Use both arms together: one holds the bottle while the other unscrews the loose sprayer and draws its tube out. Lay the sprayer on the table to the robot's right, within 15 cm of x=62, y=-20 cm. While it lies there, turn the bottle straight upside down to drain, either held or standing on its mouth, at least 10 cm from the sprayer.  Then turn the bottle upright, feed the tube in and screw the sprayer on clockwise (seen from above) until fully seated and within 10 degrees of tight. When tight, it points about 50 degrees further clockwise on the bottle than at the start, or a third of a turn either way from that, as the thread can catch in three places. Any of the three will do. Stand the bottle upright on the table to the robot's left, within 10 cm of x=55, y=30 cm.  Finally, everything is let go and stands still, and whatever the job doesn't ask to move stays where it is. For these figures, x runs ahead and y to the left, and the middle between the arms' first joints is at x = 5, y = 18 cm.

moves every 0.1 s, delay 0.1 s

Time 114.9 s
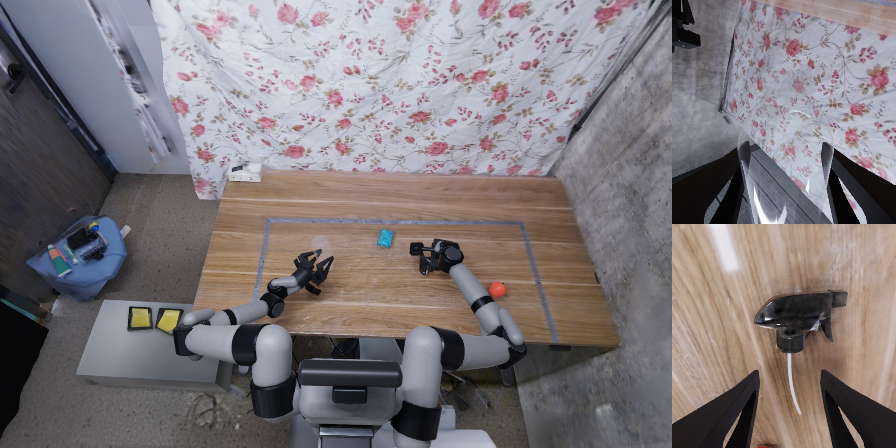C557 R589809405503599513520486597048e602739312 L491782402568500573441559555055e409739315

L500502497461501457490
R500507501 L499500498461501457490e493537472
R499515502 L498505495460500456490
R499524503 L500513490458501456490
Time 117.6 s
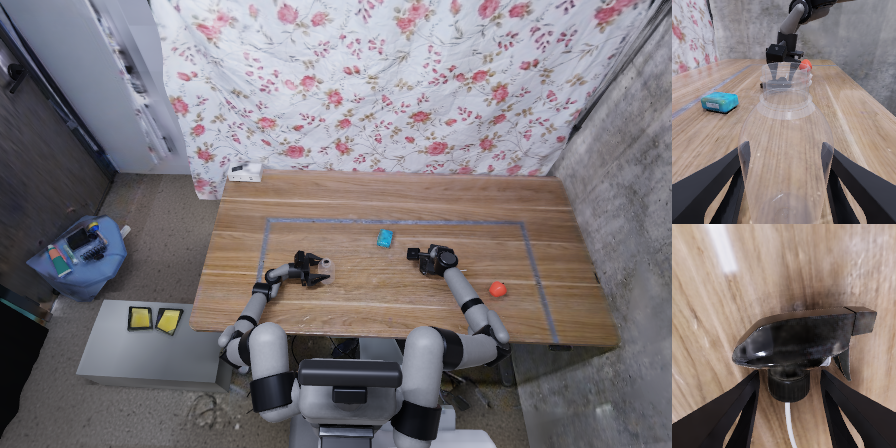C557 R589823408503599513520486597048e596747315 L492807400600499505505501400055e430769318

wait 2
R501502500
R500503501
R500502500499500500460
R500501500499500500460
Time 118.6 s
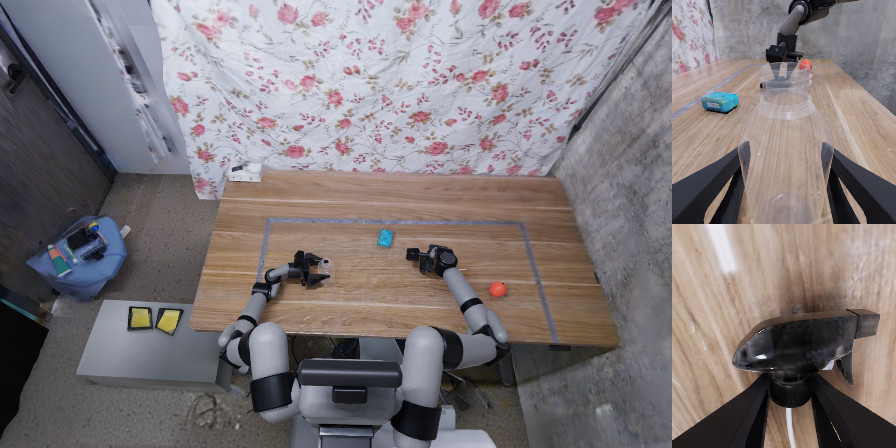C557 R589824408503599513519486597031e597747315 L492807400600499505505501400055e430769319

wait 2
R501491499500500502490
R501483500500500503490
R497463499500500508490
R490446500500498512490
R474444499502497518490
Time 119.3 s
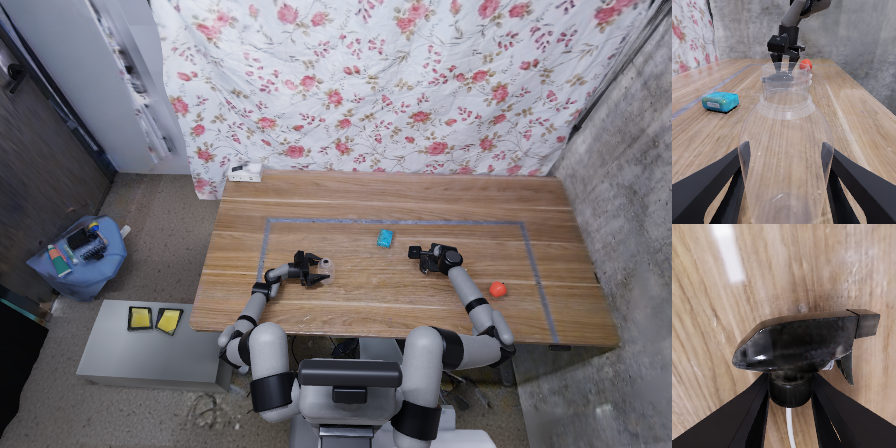C557 R586814407491599512520490597031e599744313 L492807400600499505505501400055e430769318

R459452495502497522490
R447459492501496524490e506506489
R445467488499496524490e502514491
R444469487499496525490
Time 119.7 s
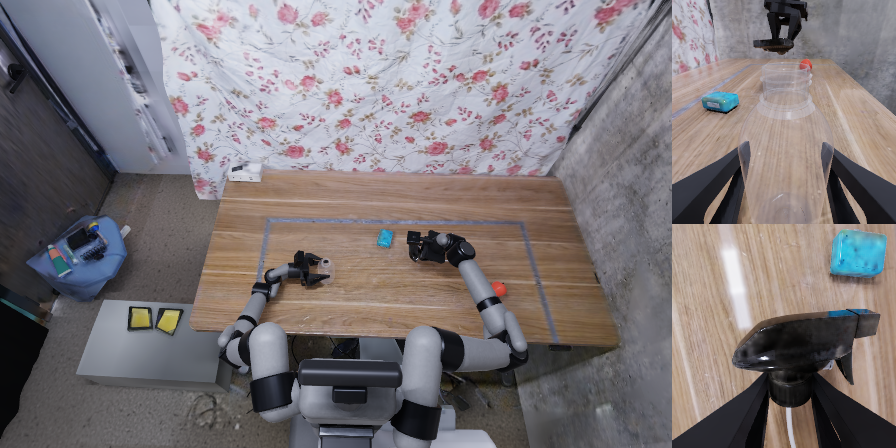C557 R569794407460590516519491598031e603742310 L492807400600499505505501400055e430769318

R442466488500496526490
R444464490500496526490
R444463491500497526490
R444463491501497526490
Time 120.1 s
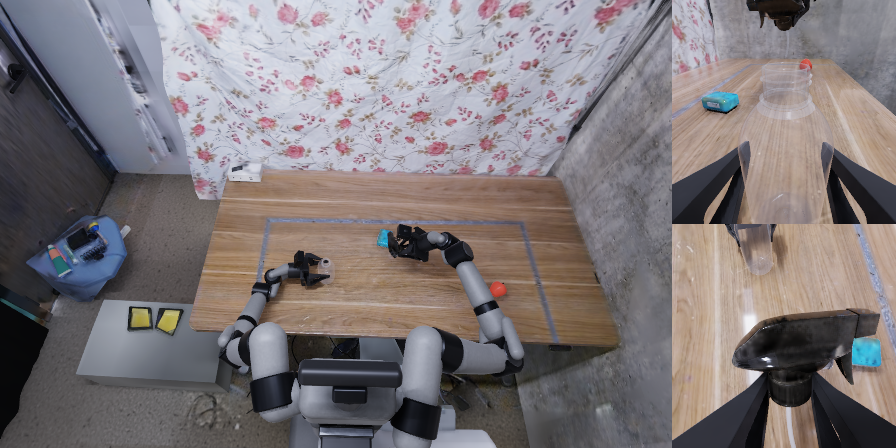C557 R543778403426567513515497599031e600750308 L492807400600499505505501400055e430769318

R444462492502497525490
R444462492501497525490
R444460492501497526490e473534505
R444463492501497525490e469535505
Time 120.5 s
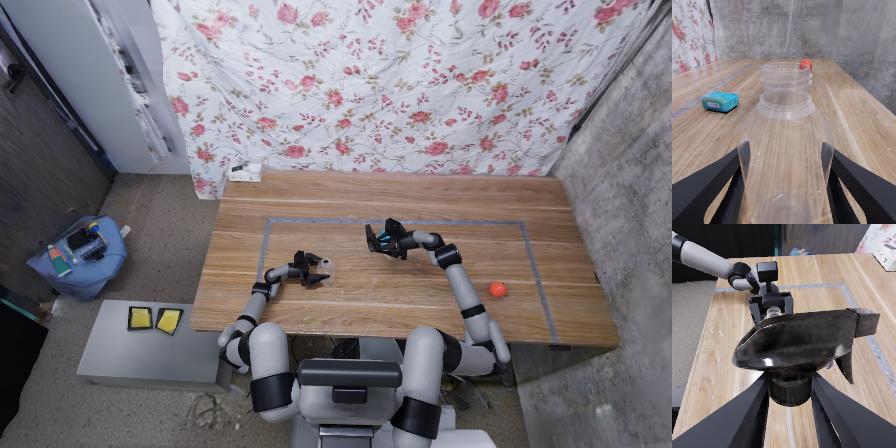C557 R524766400410541511511499599031e594759310 L492807400600499505505501400055e430769318

R443468491501497525490
R444479490500497521490
R446488490500497518490
R452494492501498514490
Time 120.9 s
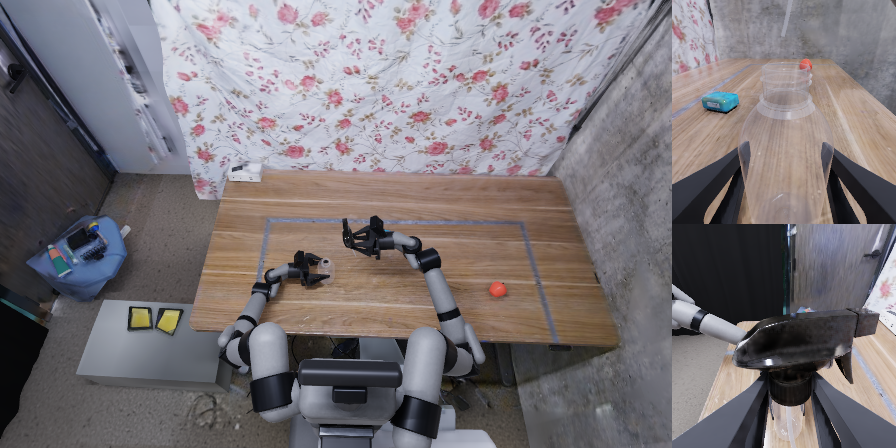C557 R499757397401511507507500600031e581771311 L492807400600499505505501400055e430769318

R457497494501499512490
R471501497500500508490
R482500498500500505490
R493499500
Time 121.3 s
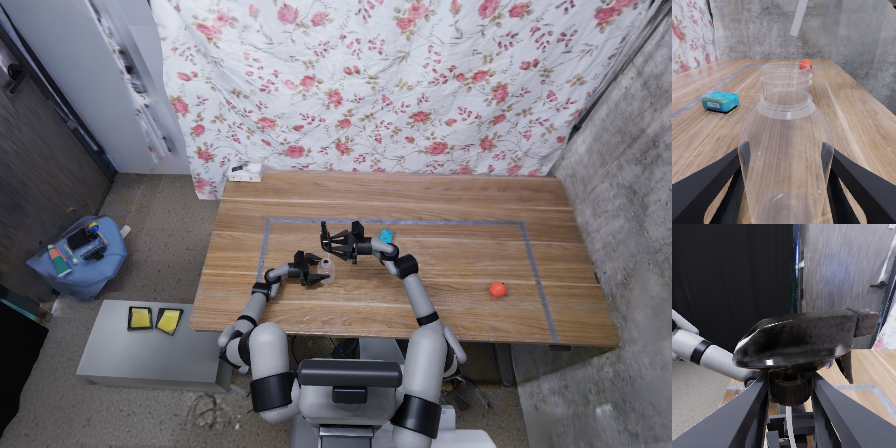C557 R488757395400501505505500600031e574775312 L492807400600499505505501400055e430769318

R498499501
hold
hold
R497505501
R495510502
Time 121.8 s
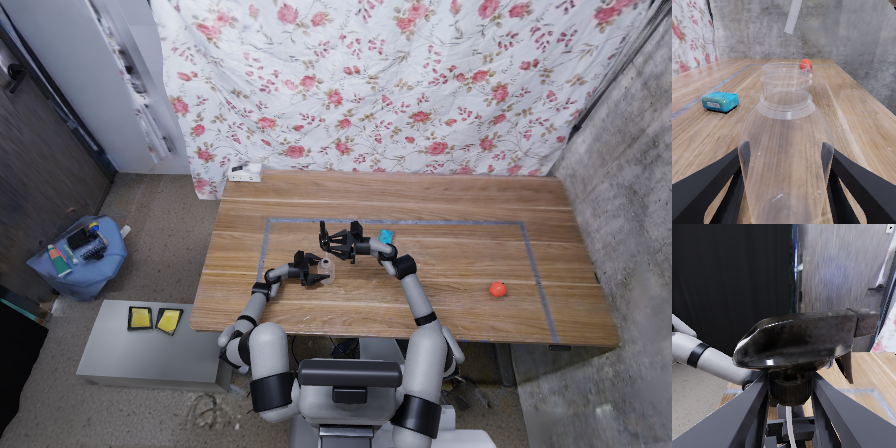C557 R487758396400500506506500600031e573776312 L492807400600499505505501400055e430769318

R497517503
R499519503
R499524504
R498527504
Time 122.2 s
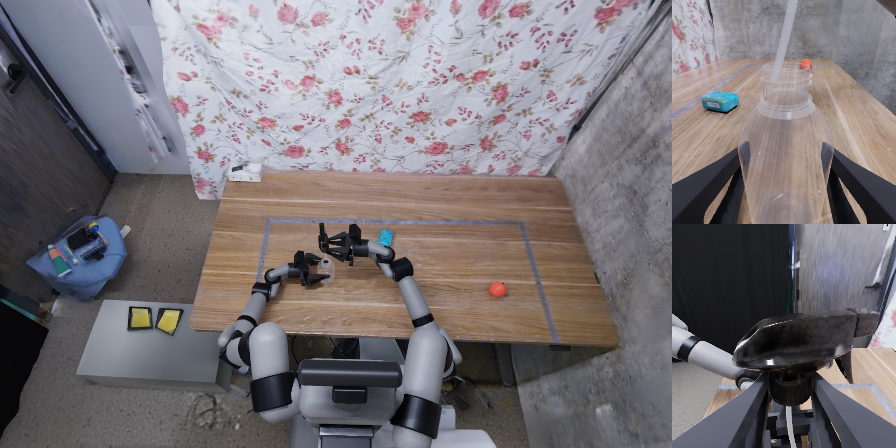C557 R487767398400501507507500600031e570778311 L492807400600499505505501400055e430769318

R498533504
R498536504
R498536501
R498533499
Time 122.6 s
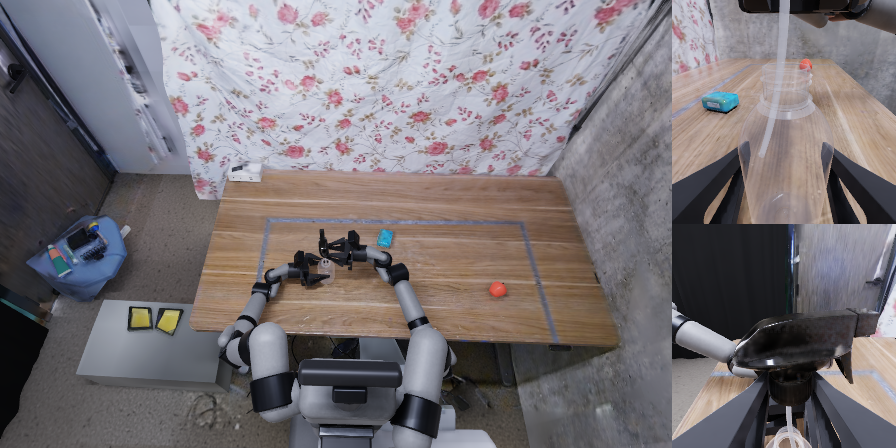C557 R487779400400501507507500600031e568779311 L492807400600499505505501400055e430769318

R498522498
R499515498
R499504498
hold
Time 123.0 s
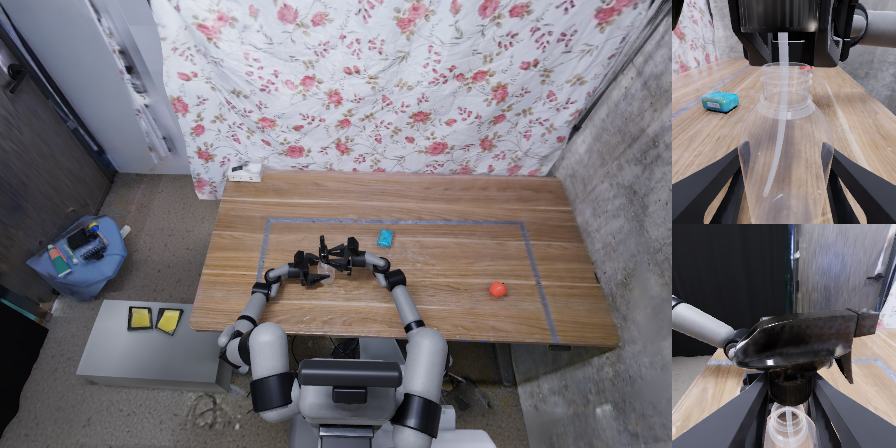C557 R487786400400501507507500600031e566780310 L492807400600499505505501400055e430769318

hold
hold
hold
hold
hold
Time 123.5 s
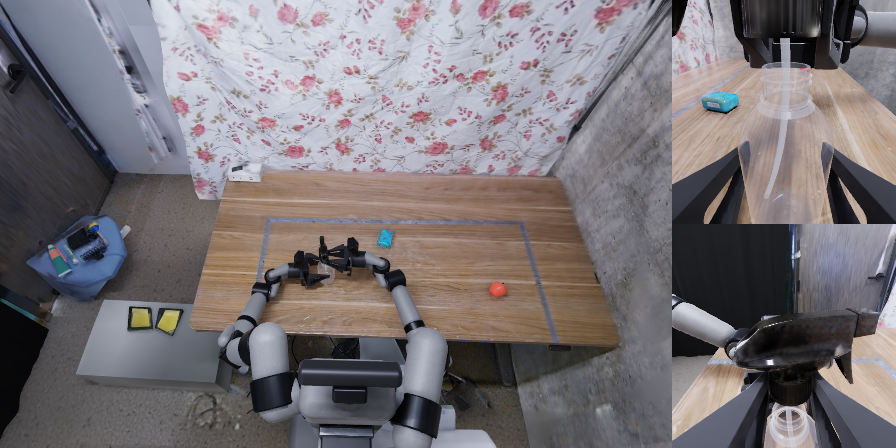C557 R487786400400500506506500600031e566780310 L492807400600499505505501400055e430769318

hold
R503503500500500500504
R505506500
R505510500
R505513501
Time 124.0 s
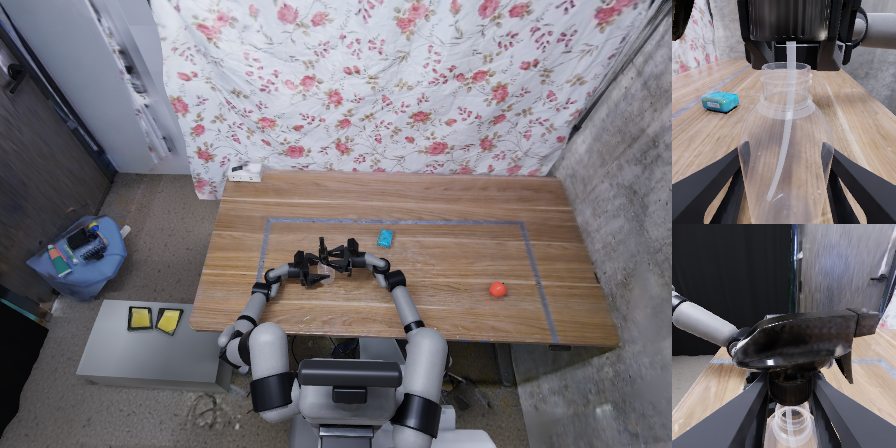C557 R487788399400500505505500600031e565780310 L492807400600499505505501400055e430769318

R503512502
R502513501
R502514500
R501513500
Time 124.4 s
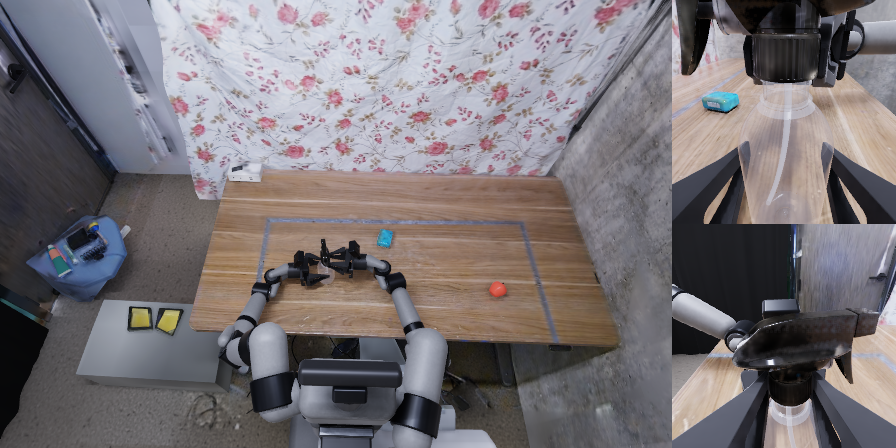C557 R488793400400500506506500600031e564781310 L492807400600499505505501400055e430768318

R500506500
hold
hold
hold
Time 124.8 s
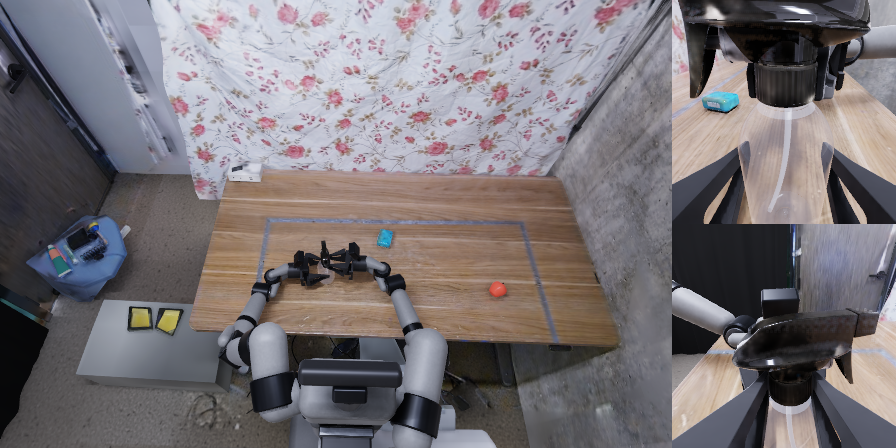C557 R488794400400500506506500600031e564782309 L492807400600499505505501400055e429769318

hold
R501502500500504500500 L500500501500497500490
R501502501500508500500 L500500501500495500490
R501504501499512500500 L499501501499492500490
R502503500499513499500 L499501500499491500490
R501503500499514499500 L499502500499491500490
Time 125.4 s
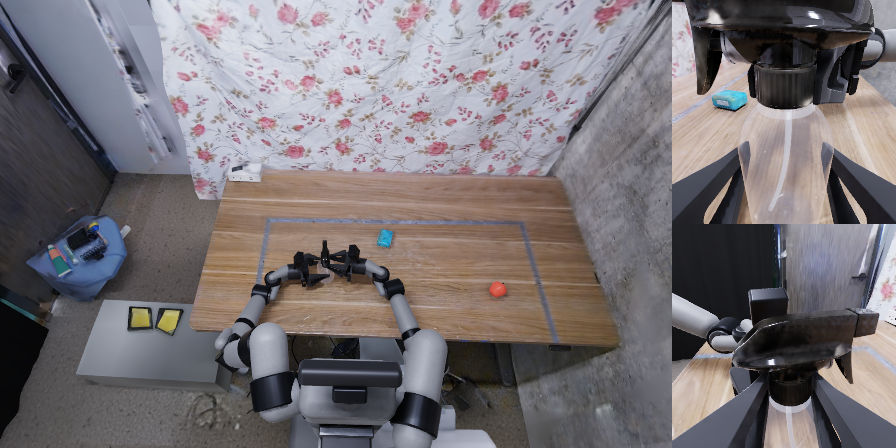C557 R488794400402499522522499598031e563784303 L491807401599500516516501401055e426769314

R501503500499515500500 L499502500499491500490
R502503500499520500500 L500502500499488500490
R502503500499524499500 L499502500499485500490
R502503499499525500500 L499501500499484500490
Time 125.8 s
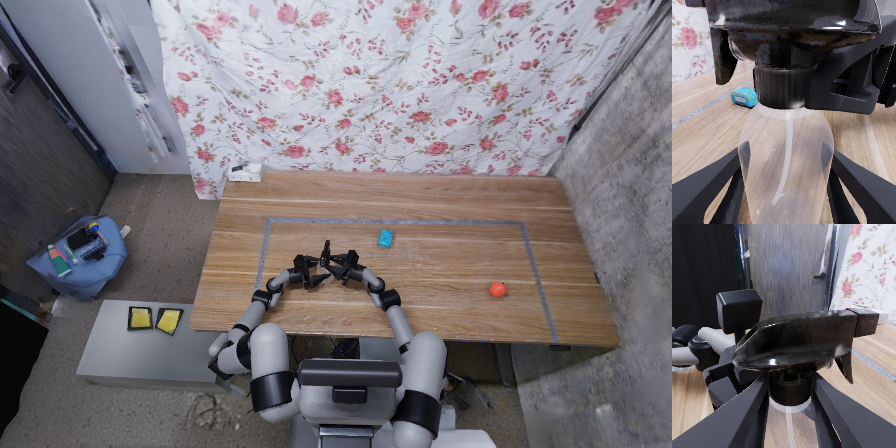C557 R488794401413499549549499587031e561788293 L491807401594499534534501406055e423769309

R502503500499524500500 L499501501500485500490
R502504500498522500500 L498501501500486500490e497505484
R502504500498520500500 L498501501499488500490
R502503500499517500500 L499502501499490500490
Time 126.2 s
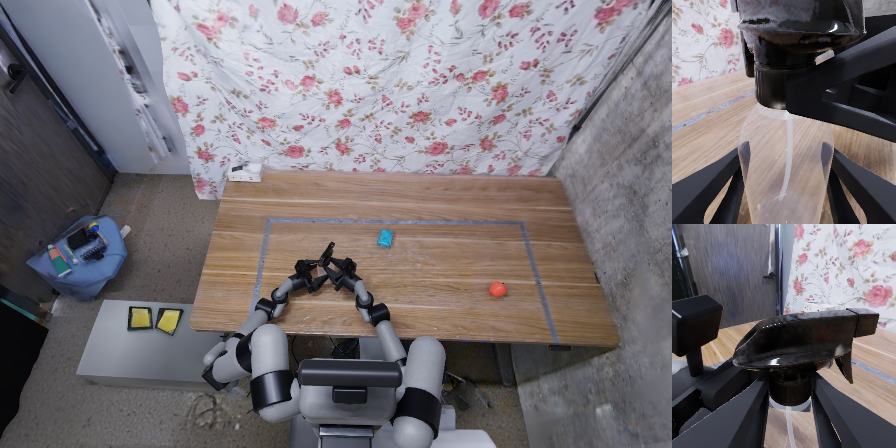C557 R488794401430499572572499570031e555791284 L491807401587499550550500413055e420770304

R502502500499515500500 L499502501499491501490
R502503500499512500500 L498501501499492500490
R501504500498510500490 L499501501499493500490
R502501501499506500490 L500502501500496500490
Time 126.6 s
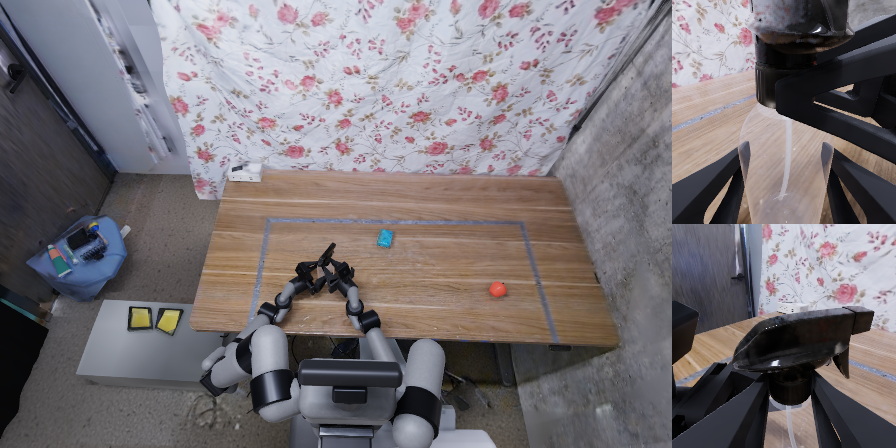C557 R488794401440499580580499560031e551792281 L491807402582499557557501418055e420771301

R502501501499503500504
R502501500e496501497
R502501500
R502502500499501500490
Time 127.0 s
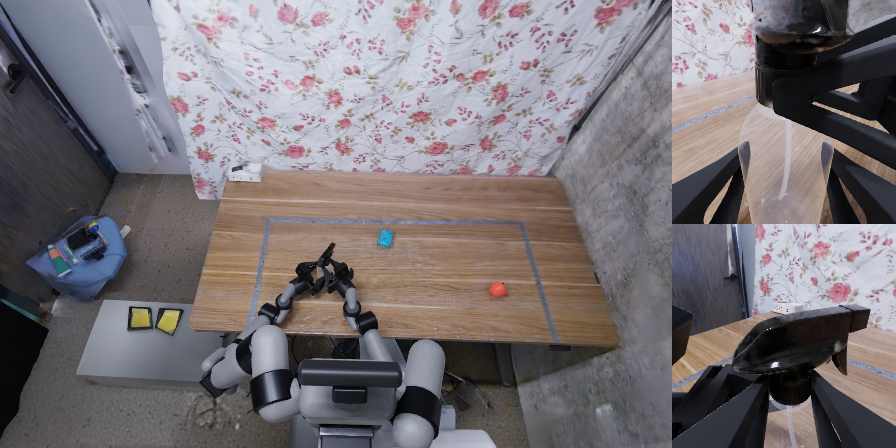C557 R488794401442499582582499558031e549792280 L491807402582500558558501418055e420771301

R502502500
R501501500499501500504
hold
R501501500500500500490
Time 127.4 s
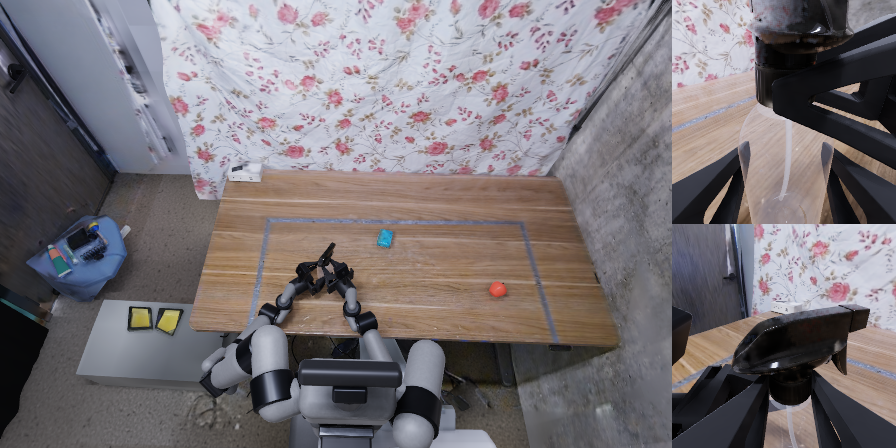C557 R488794401442500582582499558031e549792280 L491807402581499558558501419055e420771301

R502501500
R500500500500500500504
R501499500500500500527 L500500500
R501500499500500500526 L500500501
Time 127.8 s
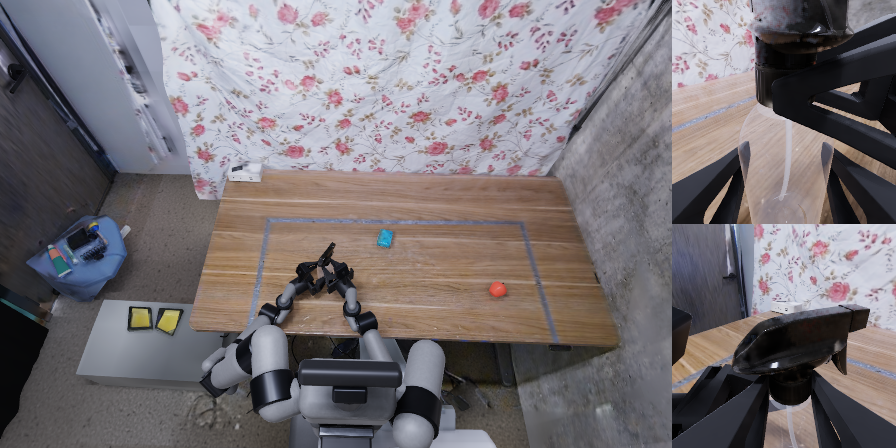C557 R488794401442500582582500558039e549792280 L491807402581499559559501419055e420771301

R501501500500500500518
hold
R503499494
R507498488
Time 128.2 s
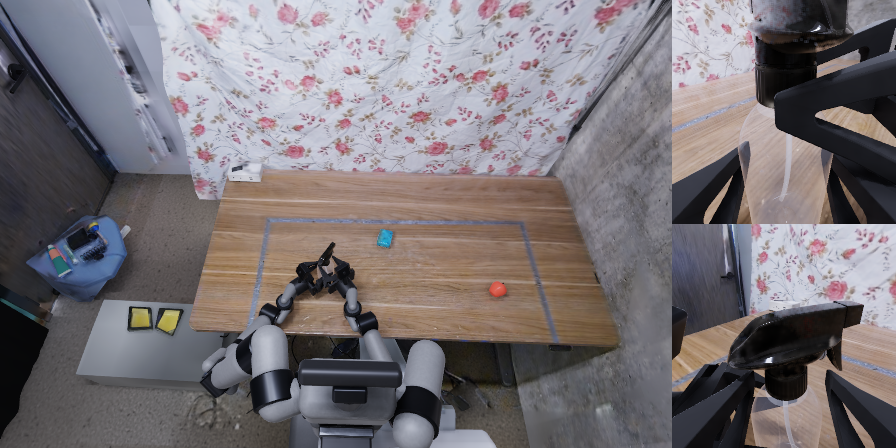C557 R489795401443500582582500557056e550792278 L491807402581499559559501419055e420771301

R514501479500498500500 L499501500499500500524
R520498476500497500500 L499501500500500500524
R524494477500491500500 L499500500500500500521
R523491478500486500500 L500498500501500500505
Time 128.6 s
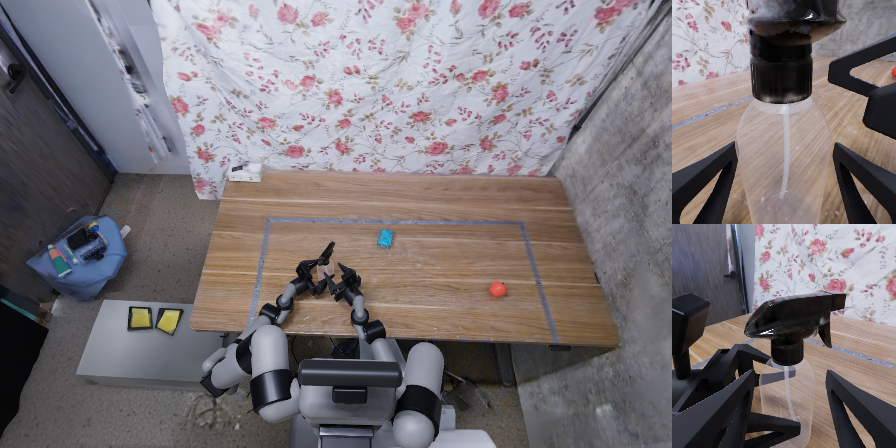C557 R498793391437500577577501563056e557791271 L491808402581500559559500419077e420771301

R519491486501488499534 L494497495
R510494490501491499534 L488496491
R502498494500495500521 L472494480500500500513
R502498498 L462491472500500500513
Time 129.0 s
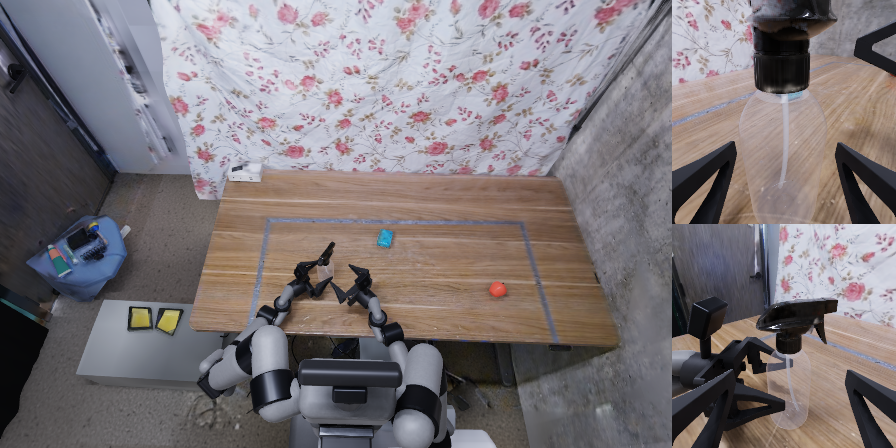C557 R502792388430500571571500570089e563789268 L487807398581500558558499419082e416768298

R500498499e509497504 L460488473500500501508
R499497500e510497505 L466488476
R500498501 L478488483e484482487
R499495502 L485491490e490489490
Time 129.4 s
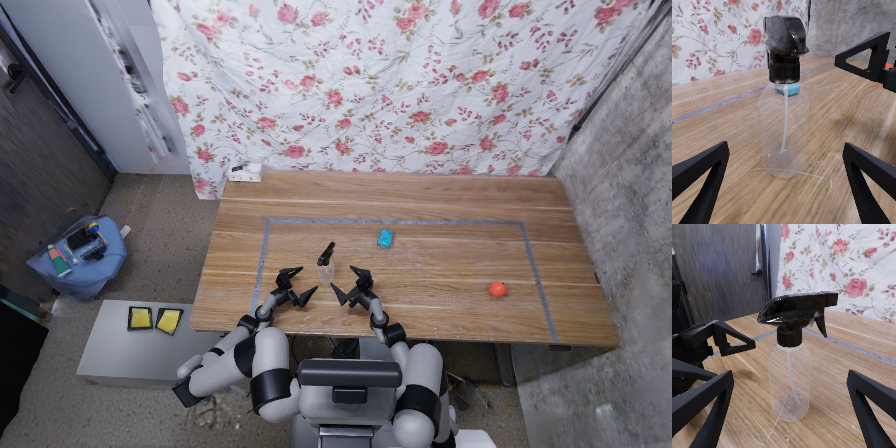C557 R502792387429501571571500571089e565789268 L472803389581501559559500419089e407759292

R500497501 L495496494
R500498500 L500498497
L500497499
L500496500
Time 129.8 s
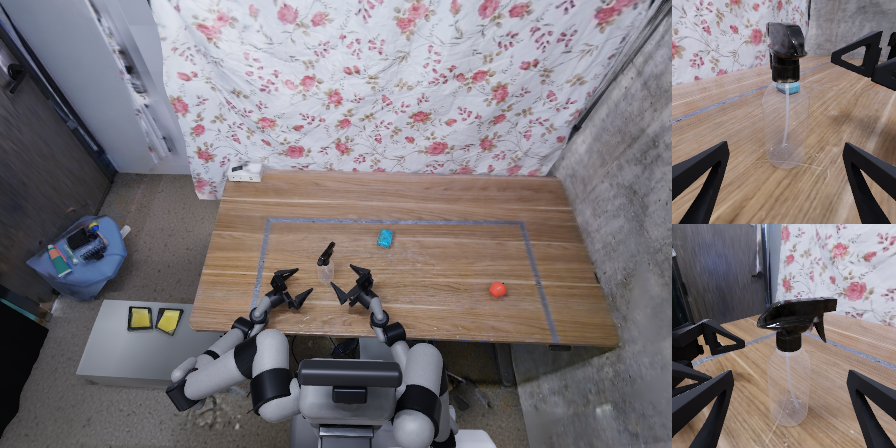C557 R502792387429500571571500571089e566789269 L472803388581501559559500419089e405758291

L500496500
L501496500
L500497500
hold
hold
